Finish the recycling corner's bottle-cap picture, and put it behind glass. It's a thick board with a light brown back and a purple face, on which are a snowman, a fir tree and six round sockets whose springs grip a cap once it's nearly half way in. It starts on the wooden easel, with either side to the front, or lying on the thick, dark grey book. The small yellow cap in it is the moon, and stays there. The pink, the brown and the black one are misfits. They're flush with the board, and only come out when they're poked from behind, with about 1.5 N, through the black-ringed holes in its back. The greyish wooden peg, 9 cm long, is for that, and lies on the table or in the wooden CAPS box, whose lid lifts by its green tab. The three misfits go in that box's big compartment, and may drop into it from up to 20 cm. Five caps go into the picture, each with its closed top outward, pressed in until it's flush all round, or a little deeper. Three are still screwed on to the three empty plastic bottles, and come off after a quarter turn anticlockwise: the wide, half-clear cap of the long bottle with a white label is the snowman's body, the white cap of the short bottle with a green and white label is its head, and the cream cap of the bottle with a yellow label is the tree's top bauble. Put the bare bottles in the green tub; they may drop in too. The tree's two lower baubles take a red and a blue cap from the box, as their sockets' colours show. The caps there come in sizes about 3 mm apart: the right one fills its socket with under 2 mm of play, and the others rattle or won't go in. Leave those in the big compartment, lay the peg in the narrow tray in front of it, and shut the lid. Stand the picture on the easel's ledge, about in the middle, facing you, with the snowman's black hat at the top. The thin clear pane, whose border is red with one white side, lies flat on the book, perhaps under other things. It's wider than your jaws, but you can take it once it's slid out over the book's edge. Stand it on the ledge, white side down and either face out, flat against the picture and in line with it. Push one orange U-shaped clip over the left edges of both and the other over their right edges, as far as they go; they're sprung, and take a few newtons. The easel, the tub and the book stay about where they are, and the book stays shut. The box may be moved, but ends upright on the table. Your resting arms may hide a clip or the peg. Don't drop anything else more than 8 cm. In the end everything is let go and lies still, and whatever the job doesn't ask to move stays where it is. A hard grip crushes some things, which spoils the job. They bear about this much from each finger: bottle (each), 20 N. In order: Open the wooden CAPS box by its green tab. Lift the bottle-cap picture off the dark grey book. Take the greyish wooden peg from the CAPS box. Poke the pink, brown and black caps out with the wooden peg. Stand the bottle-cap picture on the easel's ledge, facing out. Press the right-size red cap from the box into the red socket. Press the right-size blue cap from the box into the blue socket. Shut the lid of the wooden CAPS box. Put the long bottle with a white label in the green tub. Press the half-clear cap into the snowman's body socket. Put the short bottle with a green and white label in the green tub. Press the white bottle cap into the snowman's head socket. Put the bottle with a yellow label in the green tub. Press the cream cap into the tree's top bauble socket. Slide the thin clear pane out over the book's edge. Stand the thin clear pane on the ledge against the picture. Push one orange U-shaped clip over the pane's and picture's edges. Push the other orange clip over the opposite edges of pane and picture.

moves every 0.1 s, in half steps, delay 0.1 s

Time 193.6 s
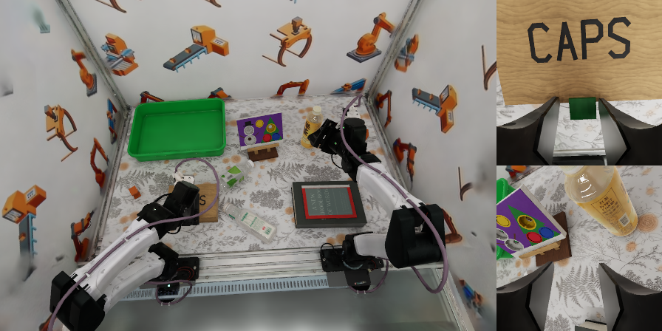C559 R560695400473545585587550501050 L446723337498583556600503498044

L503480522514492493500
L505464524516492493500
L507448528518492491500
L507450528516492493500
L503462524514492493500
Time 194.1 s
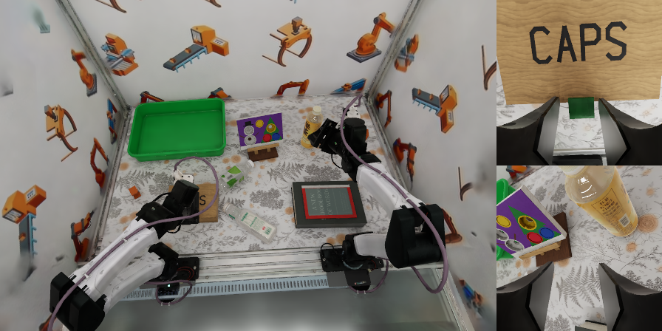C559 R560695400473545585587550502050 L447721338499582557600502499044

L499478516512492497500
L497484514510492496500
L499484516512492497500
L499482516512492497500
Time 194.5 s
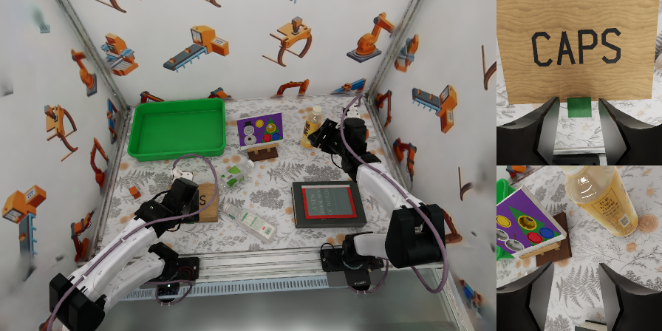C559 R560695400473545585587550502050 L447719339499581558600501500044

L499484516510494496500
L501486514508496496500
L503488512508498496500
L504492510506498496500
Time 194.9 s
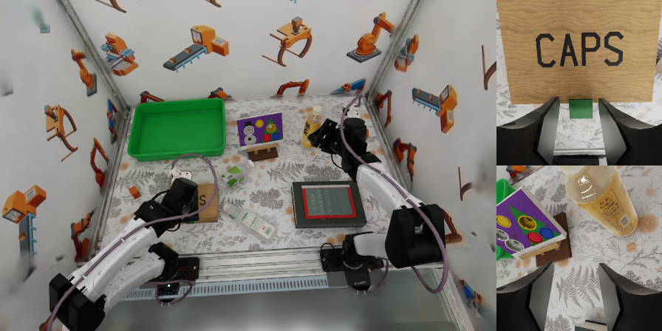C559 R560695400473545585587550502050 L447718339498581559600501502044

L504492510506500496500
L504494508
L506494506
L504498504
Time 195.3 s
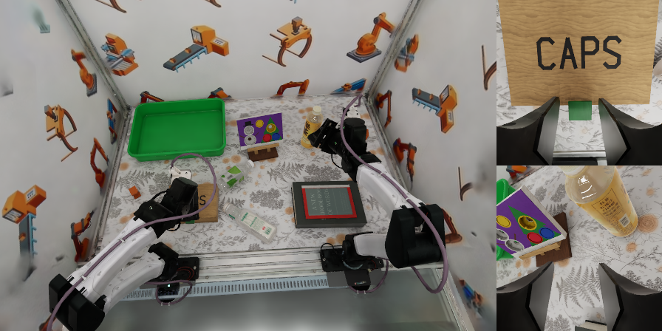C559 R560695400473545585587550502050 L447718340498579561600500502044

hold
hold
hold
hold
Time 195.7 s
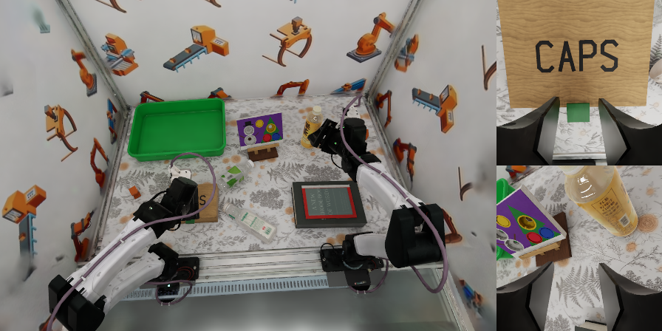C559 R560695400473545585587550501050 L447717341499578562600499502044

L500504498
L500504498
L500504498
hold
L500504498
L508488504494508504500
L517472513490516506500
L546466536484542509540
L568478549475566513540
L583496562469580515532
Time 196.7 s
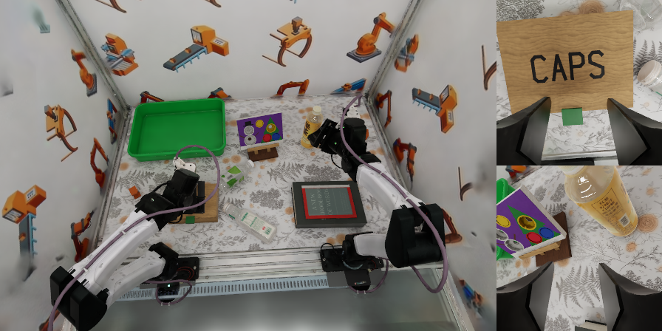C559 R560695400473545585587550501050 L451712345503580560600502493073

L593500574471588511513
L596496583478588505506
L596492587482588499500
L590498588484576497500
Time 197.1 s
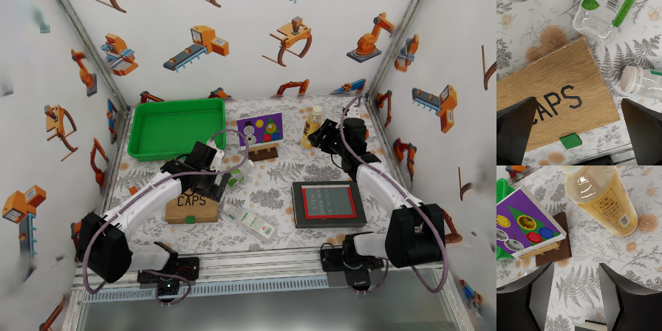C559 R560695400473545585587550501050 L464713359515590541589506455095

L584508588484564497500
L565530563486548499500
L548546536486538499500
L524542505488524499500
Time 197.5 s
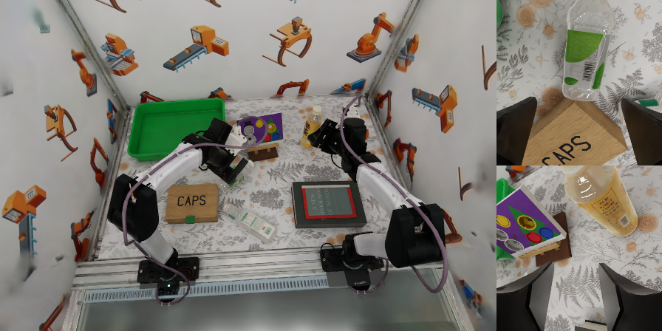C559 R560695400473545585587550501050 L477715375526591532573503431095

L516524499492516498500
L512506499496510496500
L510504496494506496500
L508504494494504498500
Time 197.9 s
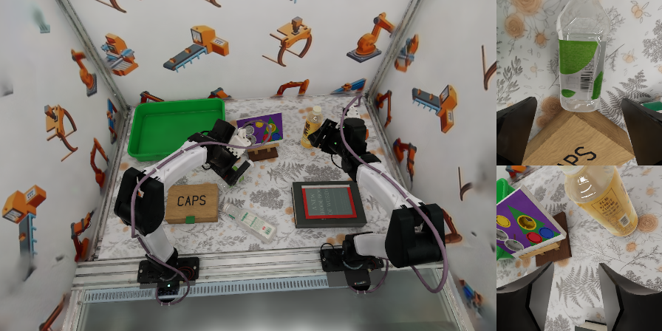C559 R560695400473545585587550501050 L478718376527592528568502427095

L508504494494504498500
L506506494494504498500
L504508494494502500500
L500506494
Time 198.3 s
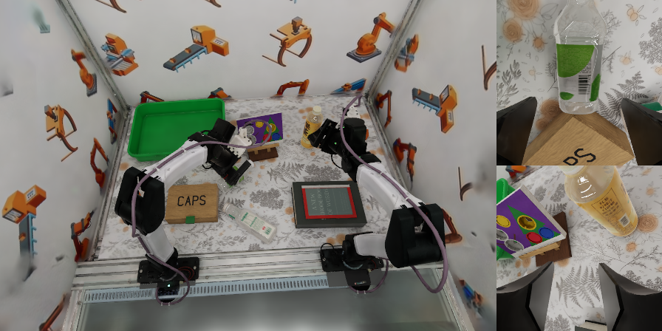C559 R560695400473545585587550501050 L479718376529592527567501426095

L498504494
L496500494
L496500494
L496500494
L496500494
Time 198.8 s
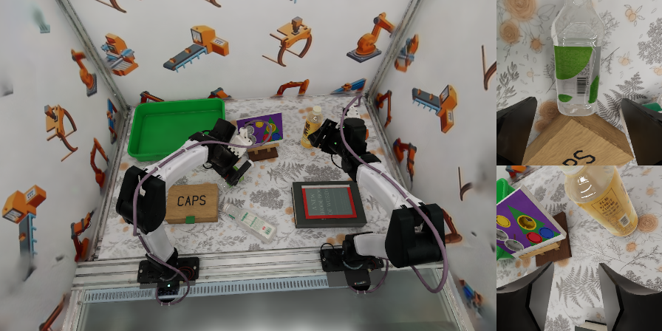C559 R560695400473545585587550501050 L480719376529592526566500425095

L496502496
L498500496
hold
hold
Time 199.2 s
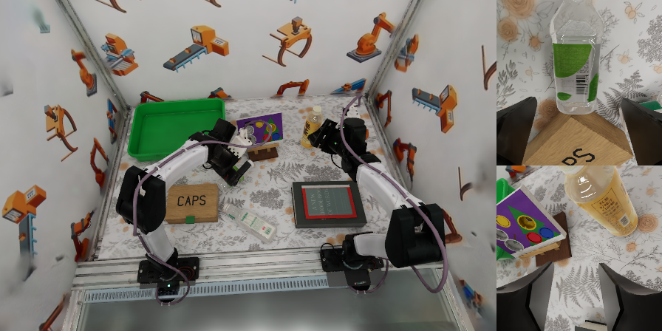C559 R560695400473545585587550501050 L479719375529592525566500425095

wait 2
L502512506
L501524512502500498500
L503534514
L503544518
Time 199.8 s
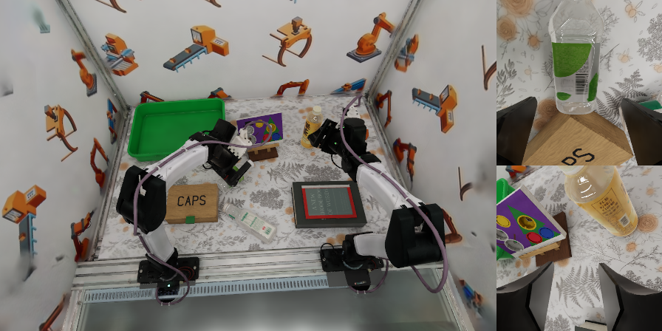C559 R560695400473545585587550501050 L479720375528593524566499425095

L507552518
L507558516
L509558516
L511554517
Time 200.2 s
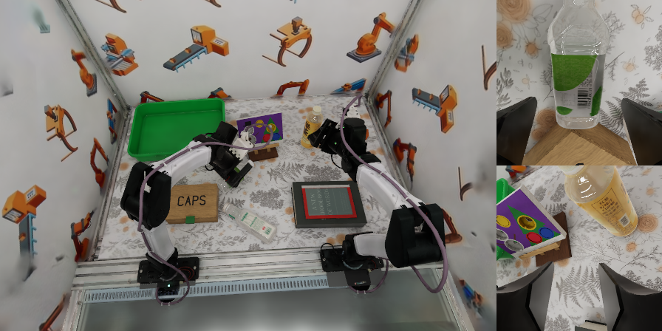C559 R560695400473545585587550501050 L480725377528593524567499425095

L509542514
L509536512
L510534510
L510536508
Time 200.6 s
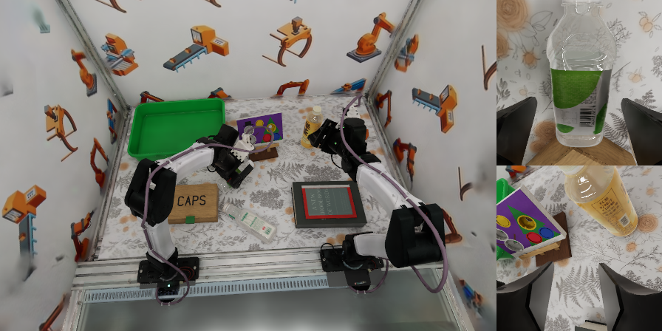C559 R560695400473545585587550501050 L481729378528593525567500425095

L508538506
L506538502502500500500
L506538502
L504534502
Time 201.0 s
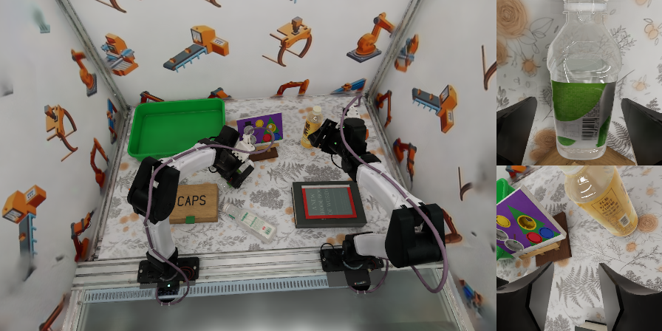C559 R560695400473545585587550501050 L482732379528593525567500425095

L504530502
L502524500
L502520500
L502520498
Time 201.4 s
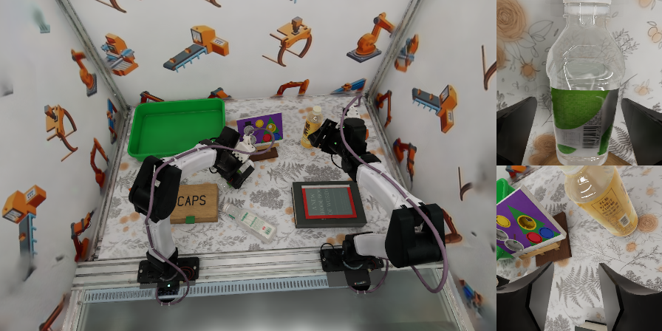C559 R560695400473545585587550501050 L482734380528593525567500426095

L500520498
L500518498
L502510500
L504504502
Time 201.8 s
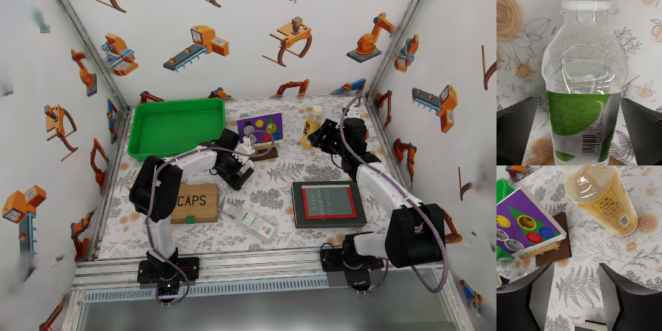C559 R560695400473545585587550501050 L482736379528593525567500426095

hold
hold
hold
L496500498
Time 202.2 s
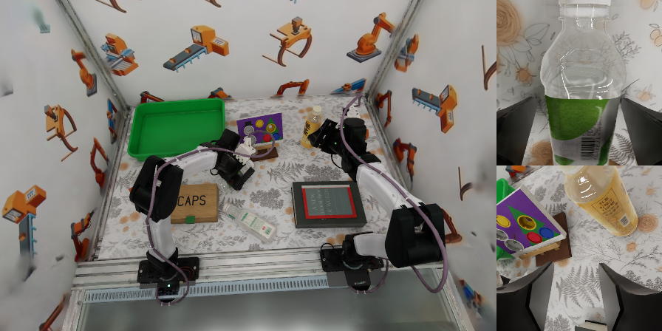C559 R560695400473545585587550501050 L483736380529592526566500425095

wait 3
L498500498498500502495
L498500498498500502495
L498500498498500502495
L498500498498500500495
L498500498498500500495
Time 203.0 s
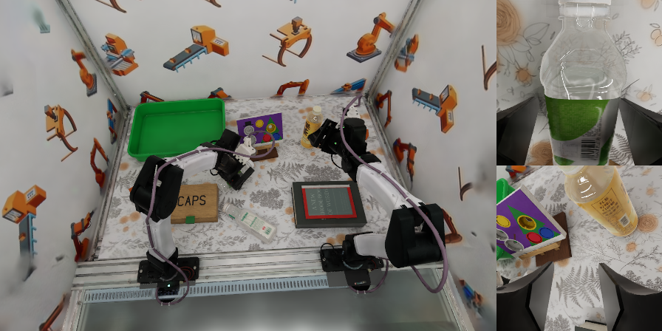C559 R560695400473545585587550501050 L483736380529592526566500425089

L498500498498500500495
L498500498498500500495
L498500500498500502495
L498500500498500502495
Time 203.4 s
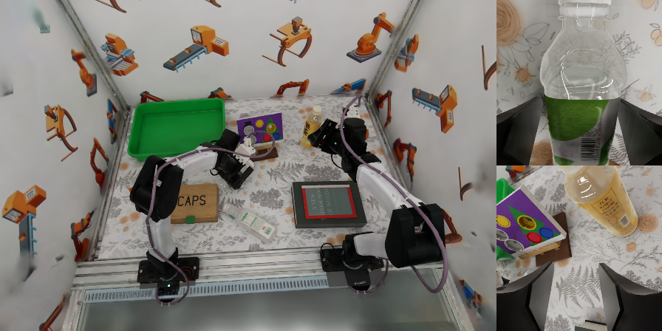C559 R560695400473545585587550501050 L483736380529592526566500425082

L498498500498500500495
L500494502500500500495
L500494504500500500495
L500494504502500500495
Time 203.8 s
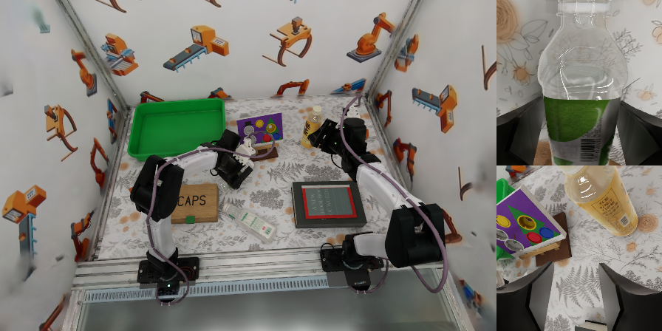C559 R560695400473545585587550501050 L482737379528593525567500425075

L502494506502500498495
L502496506502500498495
L502496506502500498495
L504496504502500498495
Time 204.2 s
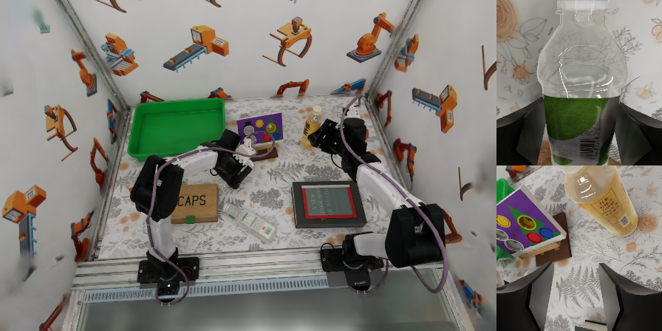C559 R560695400473545585587550501050 L482737379528593524567500425067

L504498502502500498495
L502498502502500500495
L502498504502500500495
L502498504502500500495
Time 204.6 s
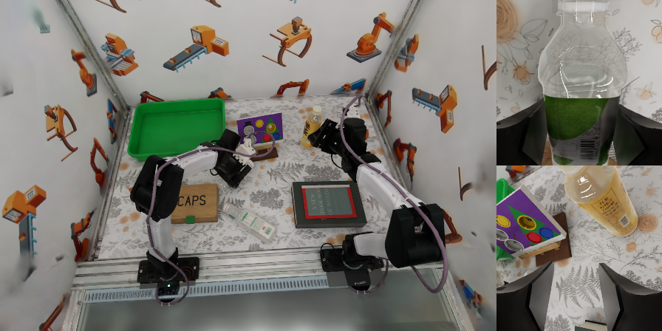C559 R560695400473545585587550501050 L482737379528593525567500425060

L500498504502500500495
L500498504502500500495
hold
hold
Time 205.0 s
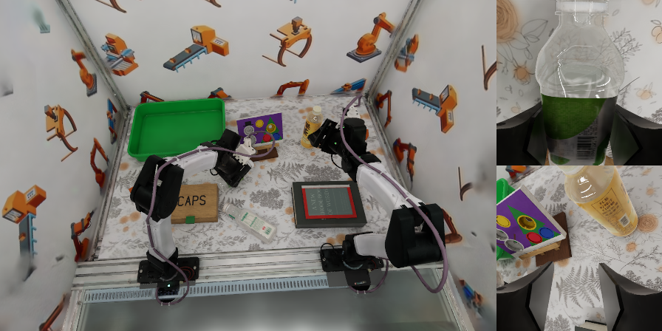C559 R560695400473545585587550501050 L482736379528593525567500425055

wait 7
L498480496498500500500
L496462492496500502500
L500444498498504498500
L500436502500508494500
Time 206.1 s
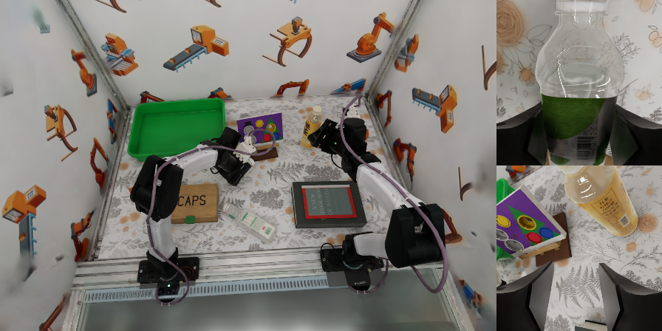C559 R560695400473545585587550501050 L483734381528592526567500425055

L502436508504518490500
L507432512507530486500
R470496491487502517500 L511430523513540481500
R439492483472506535500 L515430527515548479500
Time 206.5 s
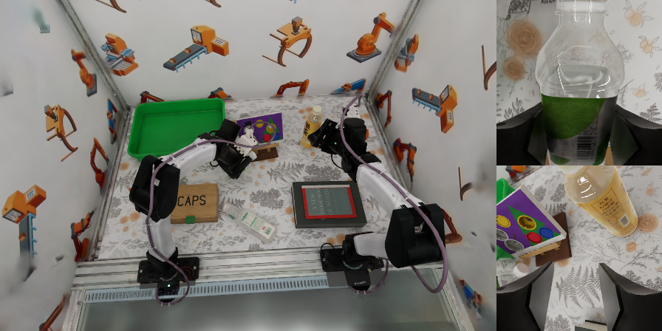C559 R560695400473545585586550501050 L485727385533590527562501421055

R397476485463506554500 L517424533523562473500
R370466490461506564500 L518416537529574469500
R362472490455506568500 L508410538536586466500
R362480488451506568500 L500408538540592464500
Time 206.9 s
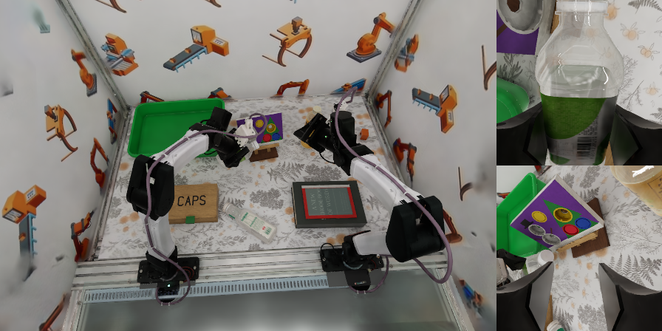C559 R544689400461548579572569494050 L486717394550582528540506409055

R363484486445506568500 L487414531546594464500
R359482479443504569500 L481430525548594464500
R363474478439500569500 L475462519546588468500
R369468476437496569500 L473484521545584470500
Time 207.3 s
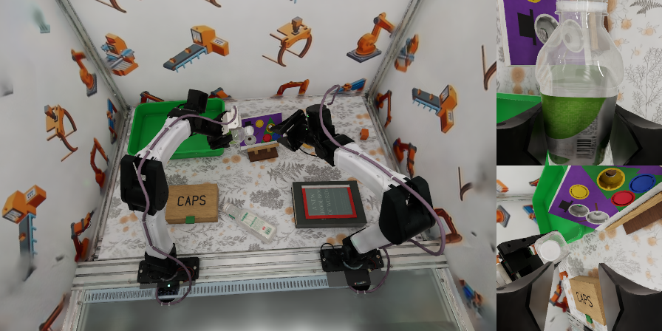C559 R522686399446551567547584475050 L480702406571566525506529405055

R386478491447494554500 L469512521533564476500
R398490499458492540500 L467528523521546479500
R426506503473494523500 L484524503509530482500
R448512504483496513500 L503512486501520486500
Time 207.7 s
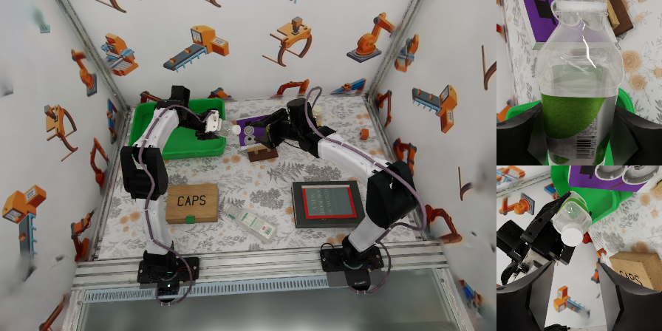C559 R505684400433550555527586456050 L471704416580557517485548413055

R468508501492498510500 L515498473497516486500
R476500501496498508500 L517494473495512488500
R482496501498496506500 L515494475493510488500
R484492501500496506500 L515496475491508488500
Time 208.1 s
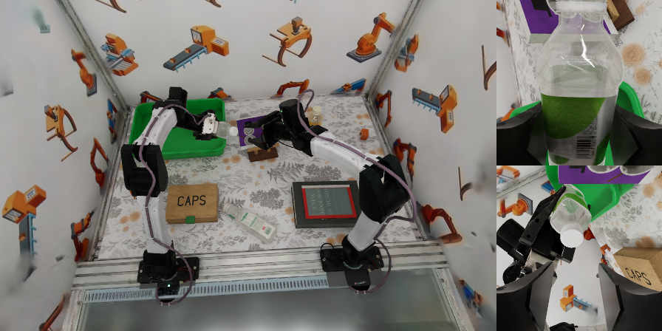C559 R501687400432551552525583450050 L470705416582556515481551416055

R486492499502496506500 L513498479490506490500
R488496497500496504500 L509500484492504494500
R488496495500496504500 L504504490494502496500
R488496495500496504500 L502504496
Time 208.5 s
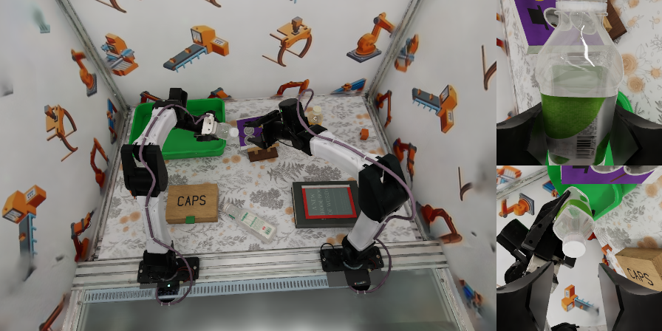C559 R500686401431551552524583450050 L472704414584552511481549415055

R488496495 L500506500
R490496498 L500506500
R494498500 L498504502
hold
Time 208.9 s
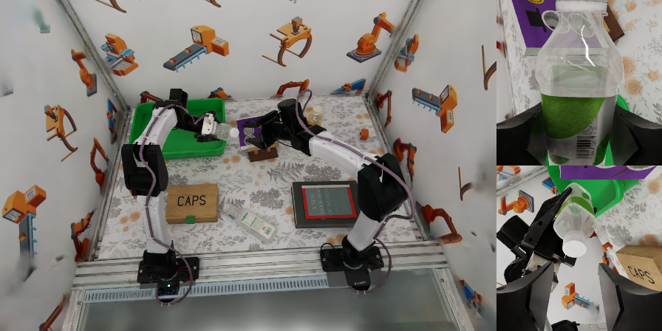C559 R499686400430550551524583450050 L472704413585552510481548414055

hold
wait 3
R492504504
R482508507
R474510509
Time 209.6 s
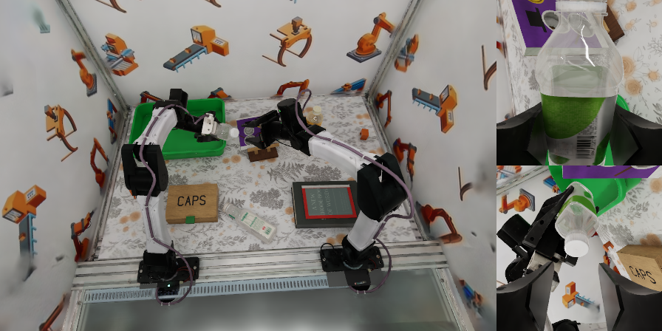C559 R498686400429549551523584451050 L472704413585552510481548414055

R472512509
R477510511
R483508513502506498500
R489506516502506498500
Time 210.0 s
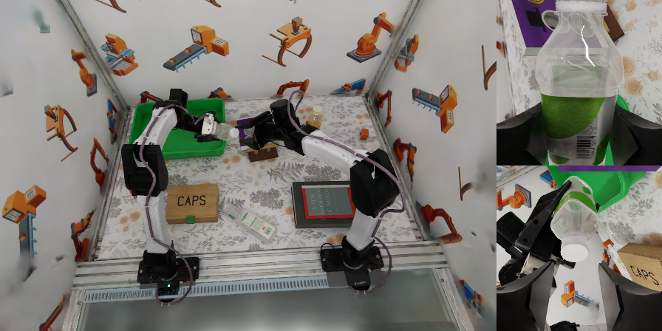C559 R493688400428550548524583450050 L472704413585552510481548414055

R491506516502506498500
R493508518502506498500
R495510516502506498500
R495510516502506496500
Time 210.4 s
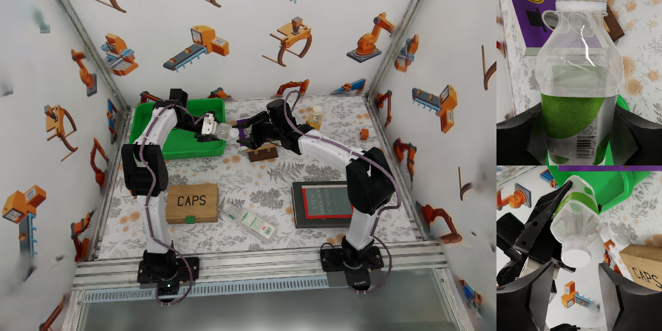C559 R490689401427549548524584450050 L472704413585552510481548414055

R493508514502506496500
R497506514502506498500
R502506510502506498500
R506506510502506496500
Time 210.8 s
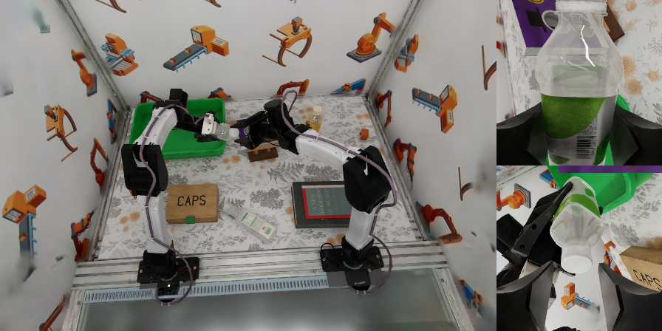C559 R489689402427549548524584451050 L472704413585552510481548414055

R506506508500506496500
R506508508500506496500
R506508508500506496500
R506508506500506496500
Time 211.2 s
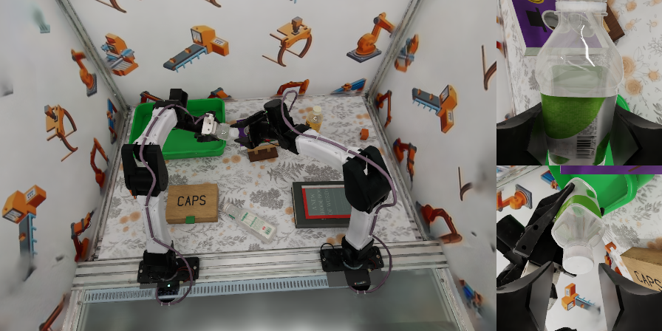C559 R489689403428549549524584451050 L472704413585552510481548414055

R504506504
R502504502
R502504500
R502504498
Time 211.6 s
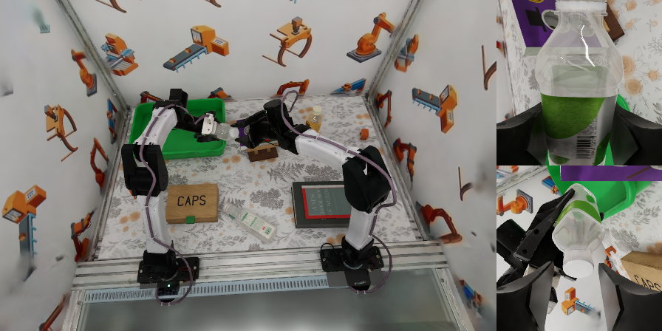C559 R489690404429549551523584451050 L472704413585552510481548414055

R502504498
R500504498
R500504498
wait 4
R500502498498500500495
R500502498498500500495
R500502498498500500491
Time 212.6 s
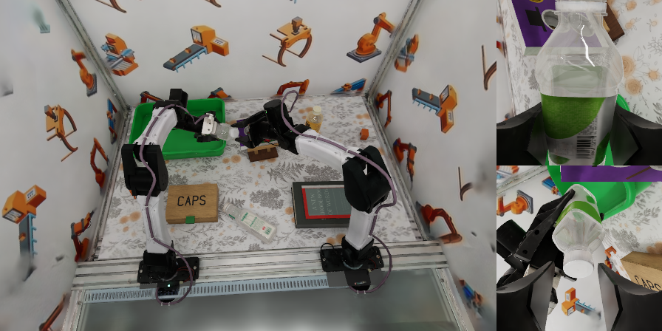C559 R489690404430549551523584451047 L472704413585552510481548414055

R500502498500498500491
R500502498500498500491
R502502500500500500491
R502502500500500500491
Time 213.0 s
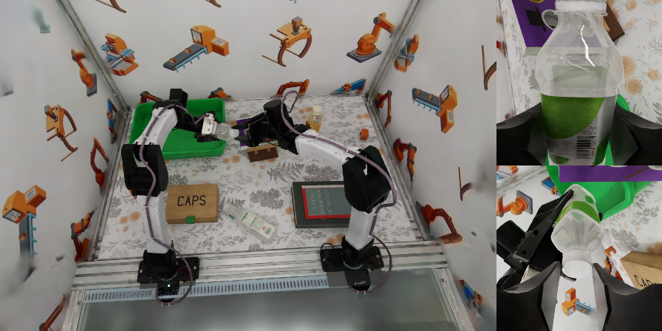C559 R489690403430550551523583450034 L472704413585552510481548414055

R502498502502500500491
R502500502502500500491
R500500502502500500495
R500500502502500500495
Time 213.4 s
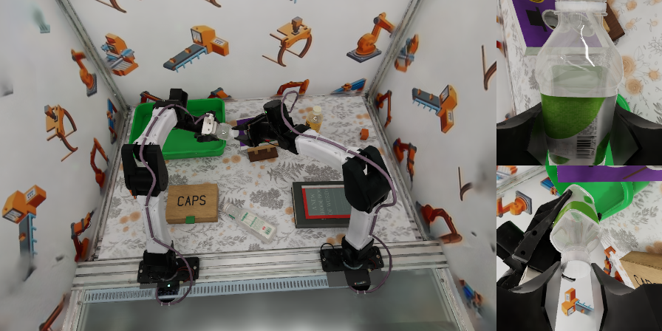C559 R489690403430550551524583450032 L472704413585552510481548414055

R500500502502500500495
R500498502502500500506
R500500500
hold
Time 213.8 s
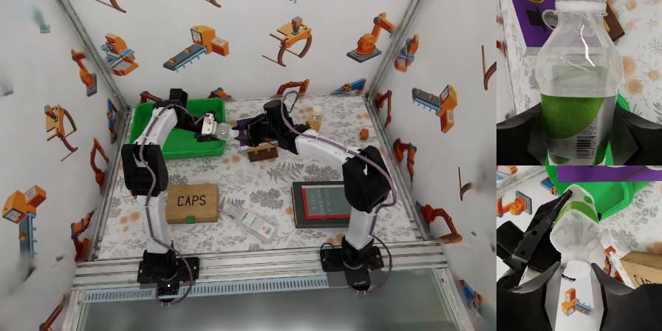C559 R489690403430550551524583450032 L472704413585552510481548414055

R500498502512494495500
R500496502523488489500
R498492502543476480500
R496490502559466471500
R496488502572458463500
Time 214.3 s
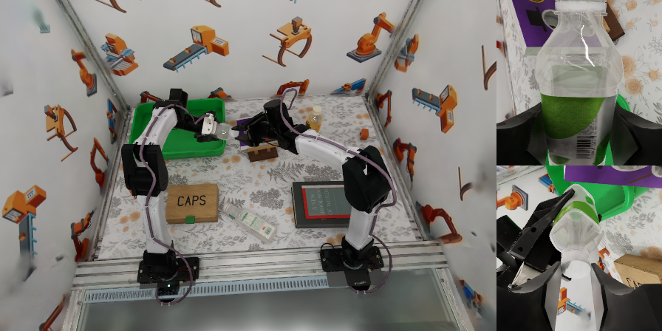C559 R489690403429549551531586460032 L472704413585552510481548414055

R496488502580454458500
R494486500584450456500
R492484500586448456500
R490482498586446454500
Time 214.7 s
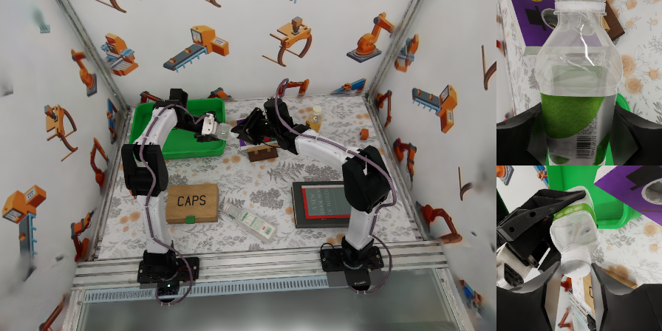C559 R489689404428544553552586499032 L472704413585552510481548414055

R490482496586446454500
R490482494586446454500
R490482492586446456500
R490482490586446456500
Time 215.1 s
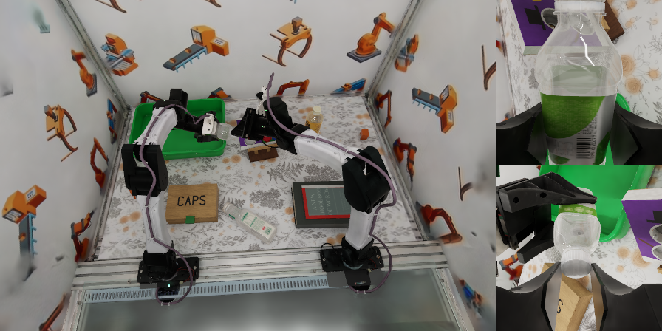C559 R488689403425540552564564543032 L472704413585552510481548414055

R493480488586446454500
R493478486582448456500 L504496498
R493478484580450458500 L504496498
R495476484568456465500 L504494498
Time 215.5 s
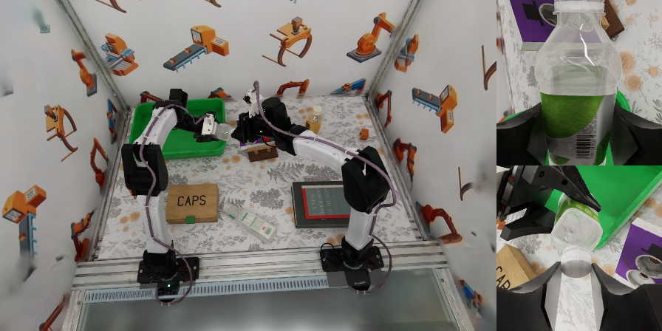C559 R487689403422538549560528575032 L471705414584554511481547414055

R497476482557462471500 L506492496
R499476482539472480500 L508492496
R501476482525480489500 L508492494
R507474478514486495500 L508492494
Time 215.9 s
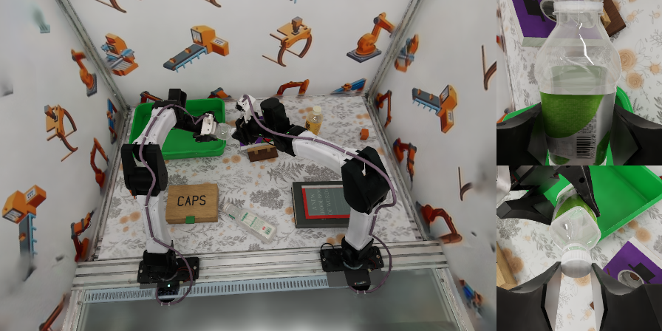C559 R487689402420537547551501586032 L471705414584554512481548414055

R513470475508490496500 L508492494
R521466471506490498500 L508494494
R530466467504492498500 L504496496
R534466464502492498500
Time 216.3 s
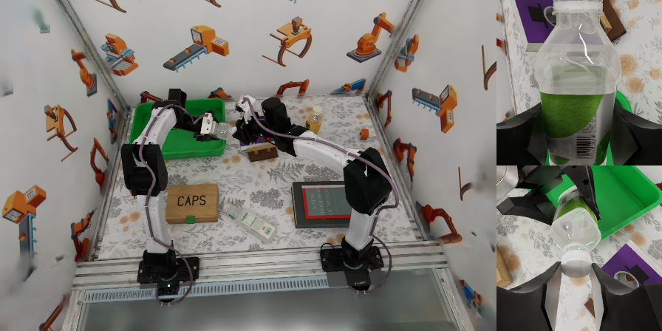C559 R487687401419536547548496587032 L472704414586551511482548414055

R536466462500492498500 L496504500
R528470467500492500500 L488506501500496508500
R519474473500494500500 L488506501500496508500
R515476479 L488506501500496506500
